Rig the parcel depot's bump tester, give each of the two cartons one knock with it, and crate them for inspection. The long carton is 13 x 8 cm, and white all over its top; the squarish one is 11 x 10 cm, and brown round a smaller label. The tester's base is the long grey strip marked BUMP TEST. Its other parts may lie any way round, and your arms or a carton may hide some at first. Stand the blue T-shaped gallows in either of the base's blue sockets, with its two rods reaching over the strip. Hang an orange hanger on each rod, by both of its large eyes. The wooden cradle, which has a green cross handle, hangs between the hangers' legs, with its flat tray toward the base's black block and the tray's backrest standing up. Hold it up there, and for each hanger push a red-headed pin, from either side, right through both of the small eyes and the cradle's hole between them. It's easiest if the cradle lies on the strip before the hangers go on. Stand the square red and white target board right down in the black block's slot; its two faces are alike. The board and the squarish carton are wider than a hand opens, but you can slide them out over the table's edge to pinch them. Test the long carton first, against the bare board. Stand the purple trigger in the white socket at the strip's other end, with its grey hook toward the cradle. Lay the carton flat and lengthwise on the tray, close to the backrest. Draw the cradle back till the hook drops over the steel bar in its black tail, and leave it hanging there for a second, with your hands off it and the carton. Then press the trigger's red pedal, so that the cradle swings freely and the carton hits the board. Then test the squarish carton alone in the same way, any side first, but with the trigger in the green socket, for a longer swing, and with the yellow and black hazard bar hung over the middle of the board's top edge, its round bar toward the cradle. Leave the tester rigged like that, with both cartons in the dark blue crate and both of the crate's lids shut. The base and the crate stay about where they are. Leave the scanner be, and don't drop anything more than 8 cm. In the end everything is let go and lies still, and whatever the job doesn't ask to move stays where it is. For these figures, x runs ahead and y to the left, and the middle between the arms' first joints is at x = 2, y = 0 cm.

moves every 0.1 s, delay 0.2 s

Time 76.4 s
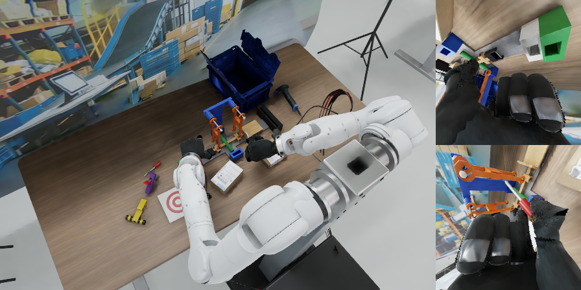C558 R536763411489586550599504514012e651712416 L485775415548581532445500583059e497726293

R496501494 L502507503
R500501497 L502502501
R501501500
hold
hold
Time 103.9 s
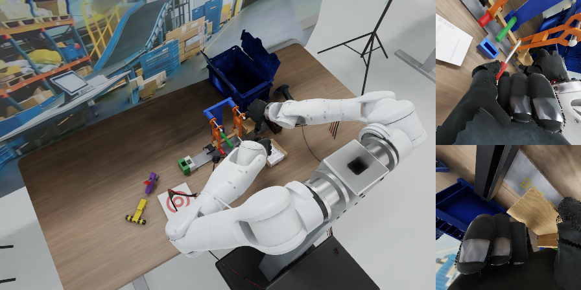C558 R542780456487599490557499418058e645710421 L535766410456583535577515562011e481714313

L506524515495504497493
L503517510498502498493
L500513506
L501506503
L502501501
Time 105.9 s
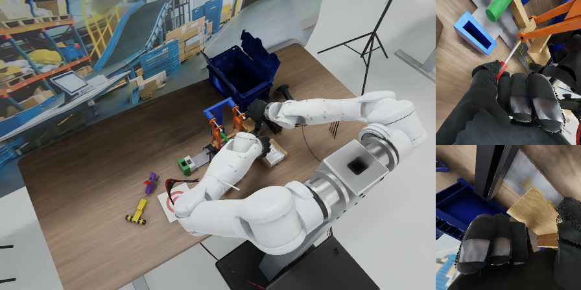C558 R542780456487599490557499418058e645710421 L538780420464589529582515555011e485714326

L495500507
L494500507
L493500507e497493506
L494500506e497493506
L494500506
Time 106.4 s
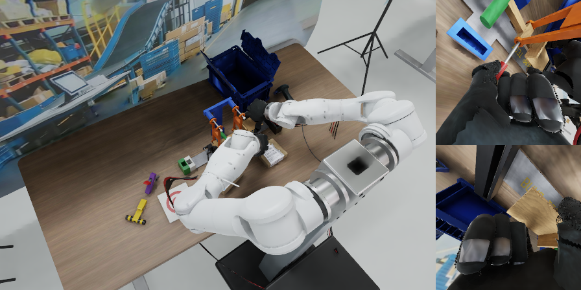C558 R542780456487599490557499418058e645710421 L537780423464589528582515555011e485713328

L494500507
L493500507
L494500506
L494500507
L494500507
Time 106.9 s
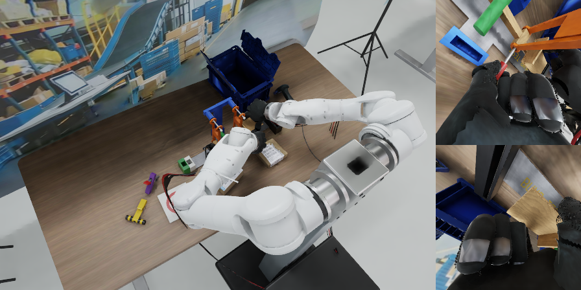C558 R542780456487599490557499418058e645710421 L535780426464589528582515555011e484711331

L494500507
L495500506
L494500506
L494500507
L493500507
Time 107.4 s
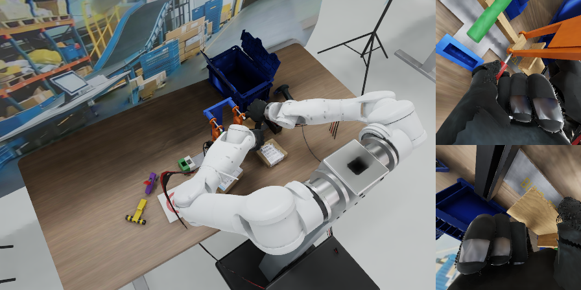C558 R542780456487599490557499418058e645710421 L533780429464589528582515555011e484710333

L494500506
L494501506
L494500507
L494500507
L495500506
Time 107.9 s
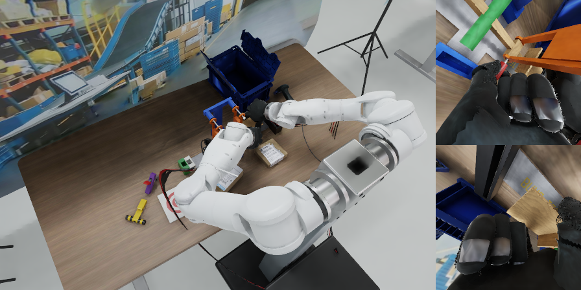C558 R542780456487599490557499418058e645710421 L531780432464589529582515555011e485709334

L496500504
L497500502
L498500501
L498500501
L498501501
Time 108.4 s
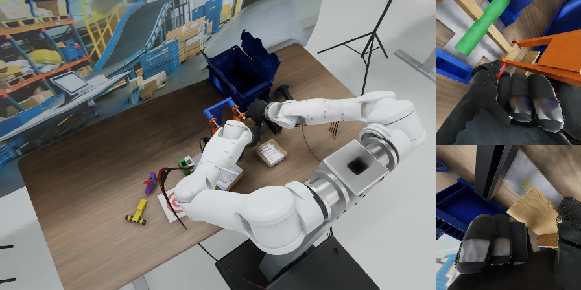C558 R542780456487599490556499417058e645710421 L530780433464589529582515555011e485709336

L498500500
hold
hold
L499500500500500500530
L499500500500500500530
L499500500500500500517
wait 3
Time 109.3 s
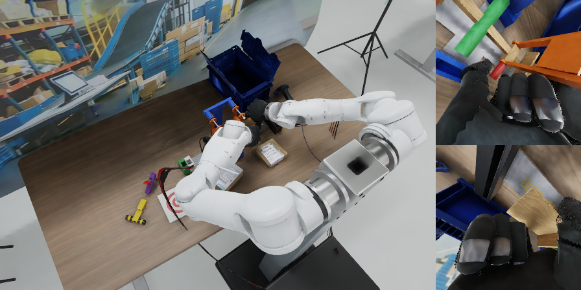C558 R542780456487599490556500417058e645710421 L529779434464589529582515555033e485709336

hold
L501499498
L502497497
L509489489
L515482481
L519480478
L519480478
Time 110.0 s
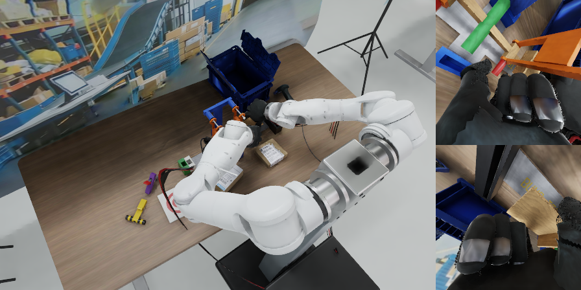C558 R542780456487599490556500417058e645710421 L531776431463588528581516556033e484709334

L512488487
L506495496e497496499
L501500499e497496501
hold
hold
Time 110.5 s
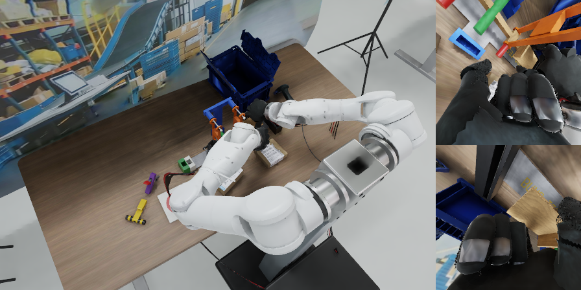C558 R542780456487599490556499417058e645710421 L536770424464589528582515555033e482709330

R500501500
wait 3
R499501500500500500534
R499501500500500500534
R500500500500500500515
hold
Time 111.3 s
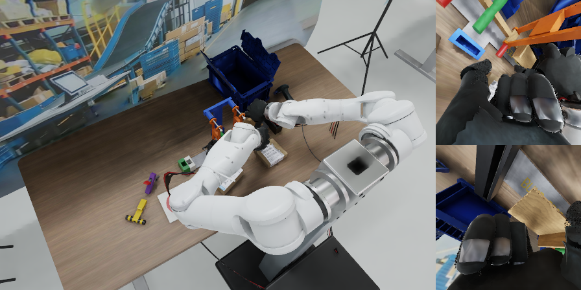C558 R542780456487599490556499417078e645710421 L536770424464589529582515555033e482709330

hold
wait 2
R500498500
R501495500
R503482502
R504471504
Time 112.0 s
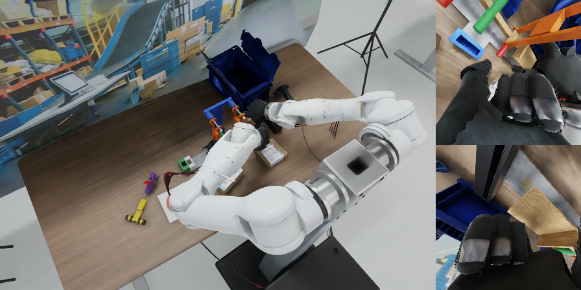C558 R542780456487599490556499417086e645710422 L537770424464589529582515555033e482709330

R503464506
R503464505
R501478503
R499491502
hold
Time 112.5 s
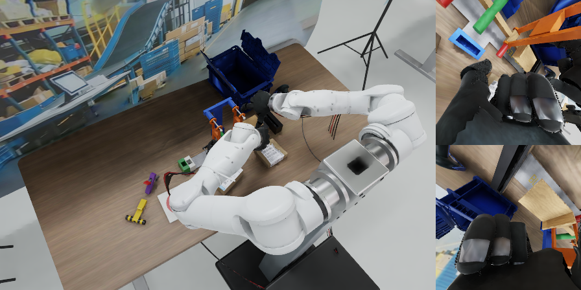C558 R545767457487599490556499417086e649705424 L537770424464589529582515555033e482709330

hold
R503497498498499503500 L495499497501497499500
R507495496496498505500 L490499494501494499500
R519490493493497510494 L478499486501488497500
R527485489489495514494 L470498481502483496500
R536482489486495517493 L460499474502478495500
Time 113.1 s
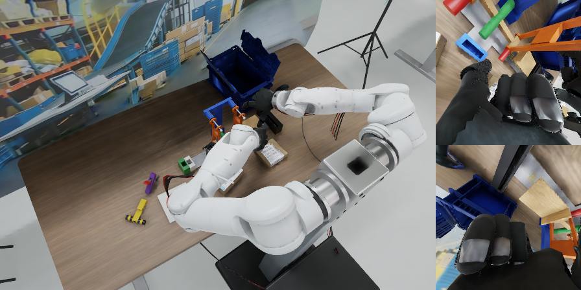C558 R546764457484598487558499418086e652703423 L534770423463589528579515559033e481709328

R538479487485494519495 L457498470502475494500
R541481487485494519495 L453499468502473494500
R541482486484494519500 L453498468502473494500
R542484487484494518500 L453498468502474494505
R541484488484494518500 L453498469502474494505
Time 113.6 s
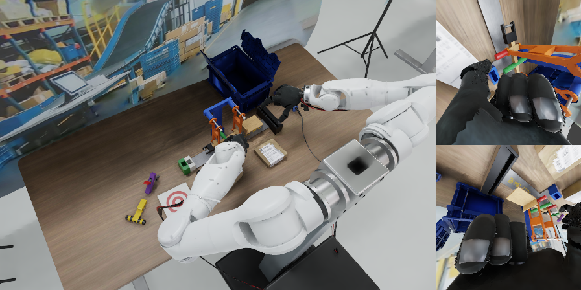C558 R563752448452576456569501427074e674683416 L511768410463592515545504589033e476708305

R539486488484494517500 L453498471502474494500
R537488488485495516500 L453498474502474494500
R530491491489496512500 L454498480502474495500
R524494493491497509500 L454497484502473495500
R515495496494498507500 L456497488502473495500
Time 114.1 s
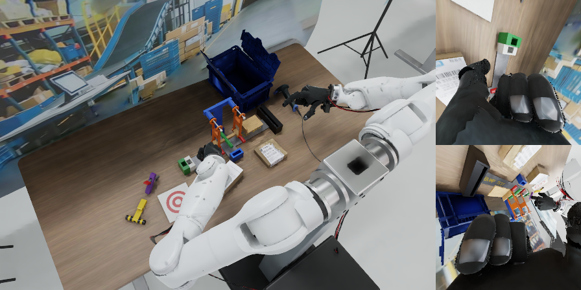C558 R582742440439541432576507435073e679673413 L487766396470595503498496600037e474702288

R510499497496499504500 L454497491502474495500
R504500498 L455497494503474494500
R502502499 L454496496503473495500
L455497498503473495500
L457496500503473494500
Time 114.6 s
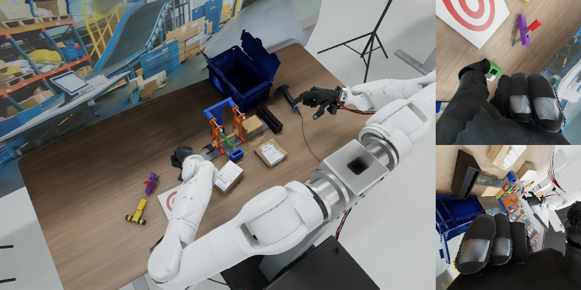C558 R587739439438529428577508437073e679673412 L464765390481598494450495586037e474701286

L457495500503474495500
L459494501503476495500
L466496501503480496500
L471496501503483497500
L481503501502488497500
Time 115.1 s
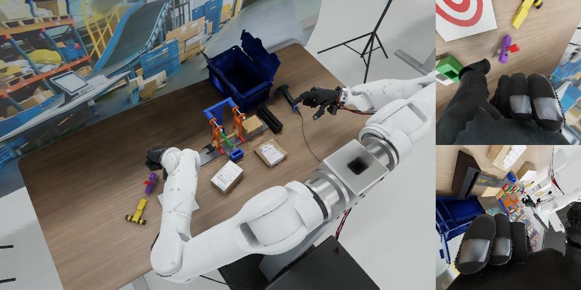C558 R588740439438529428577508437073e679673412 L445763389493599492418499558037e475704291

L487507501501493498500
L495512501500497499500
L498513501
L501509501
L501505499
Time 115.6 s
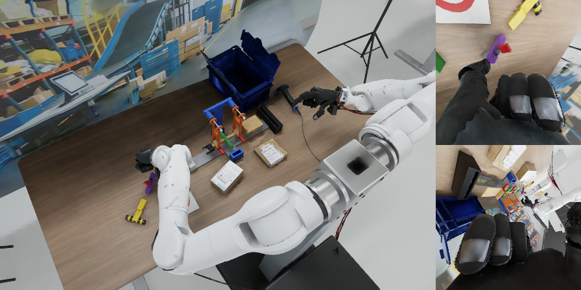C558 R588740439438529428577508437073e679673412 L435765389498600494409501541037e476707296

hold
hold
hold
hold
hold
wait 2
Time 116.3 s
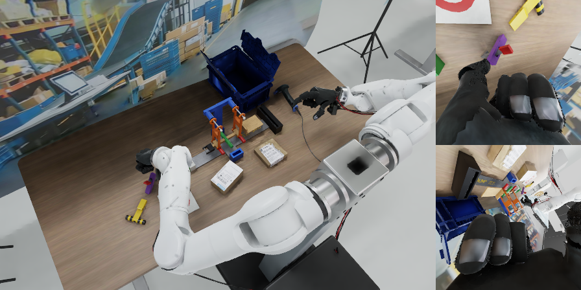C558 R588740439438529428577508437073e679673412 L435767389498600494409501541037e476707296

hold
L500512500
L500525500
L502529499499500500500
L502526498
L501519499
L501515498
L501508499500501500468
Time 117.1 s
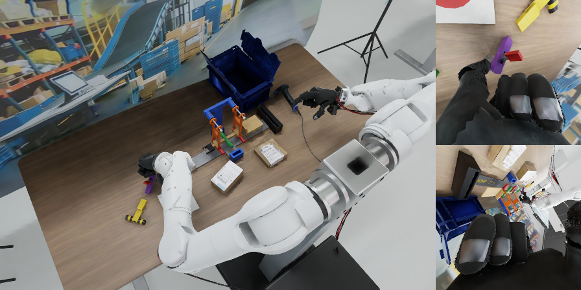C558 R588740439438529428577508437073e679673412 L435777389497600494409500541037e479711298

L501504499500501500468
L500501499500500500492
L500501499500500500494
L500501499500500500494
L500501499500500500494
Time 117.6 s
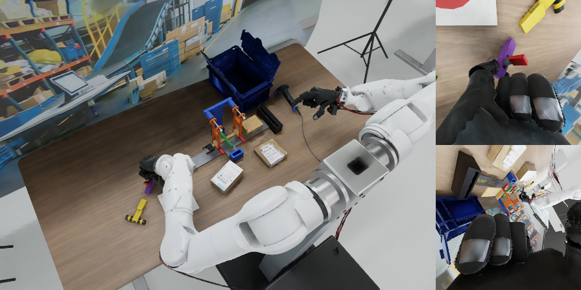C558 R588740439438529428577508437073e679673412 L435780389497600494409500542017e479712298

L500487499
L500473499
L498463502
L497461503
L498476503
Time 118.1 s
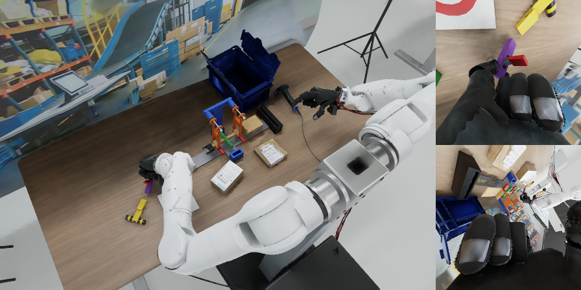C558 R588740439438529428577508437073e679673412 L436776388498600493409501542017e478710297

L498490503
L500497501
L500497501
L500498501
L499498501
L499498501
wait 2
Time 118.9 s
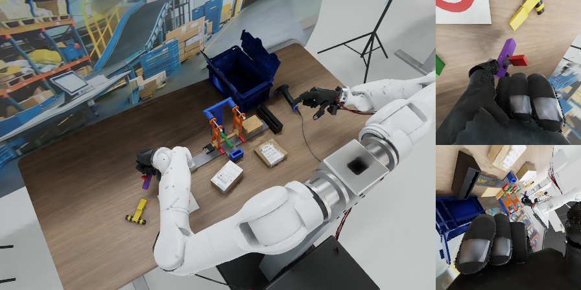C558 R588740439438529428577508437073e679673412 L436767389497600494409500542017e476707295

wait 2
L504495502501502498490
L509490504502504496490
L517479510505509492490
L524472513507513489490
L528470516511515487490
L532474518514516484490
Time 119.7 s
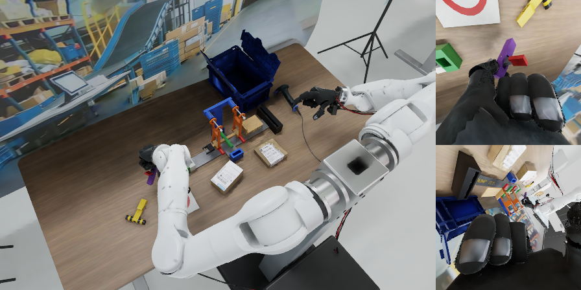C558 R588740439438529428577508437073e679673412 L442761392507600499414507551017e475705293

L533483517516514483490
L532489516518512484490
L532499514518511484490
L531506513519509483490
L525513510517506484490
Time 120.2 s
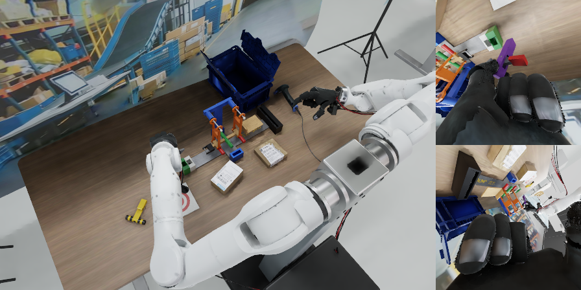C558 R588740439438529428577508437073e679673412 L458750402535592519433510574017e476703287

L522517508514505486490
L514519505510503490490
L509521503506501494490
L504521501502500497490
L503520500
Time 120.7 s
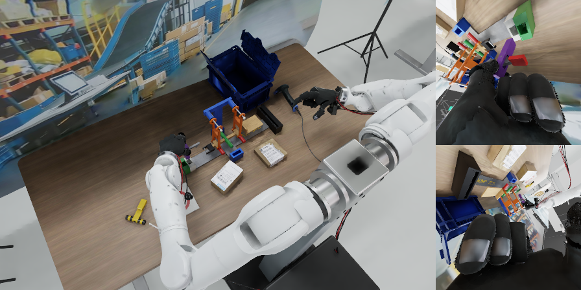C558 R588740439438529428577508437073e679673412 L471755408560571538445501584017e481710285

L501511500
L501505500
hold
hold
hold
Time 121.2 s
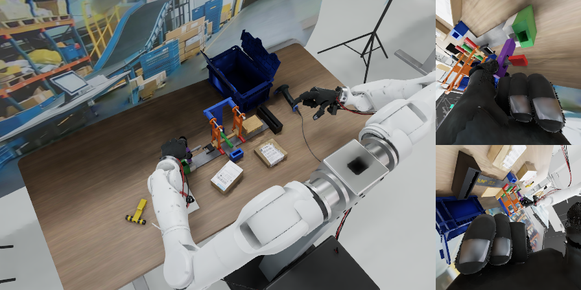C558 R588740439438529428577508437073e679673412 L472760408561569538446501584017e483712286

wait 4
L500503499
L499506498
L499505499
L500506499
L500507500
L500508500
L500505500
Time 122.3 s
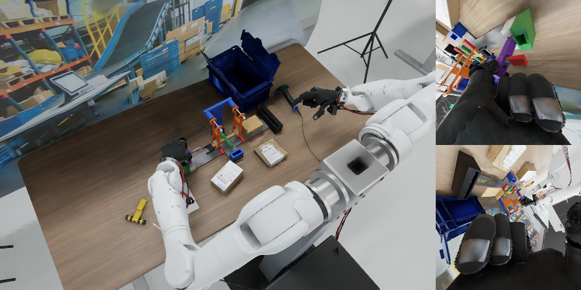C558 R588740439438529428577508437073e679673412 L471763407561569539445501584017e483713286

L500505500
L500507500
L500508500
L500506500
L500506500
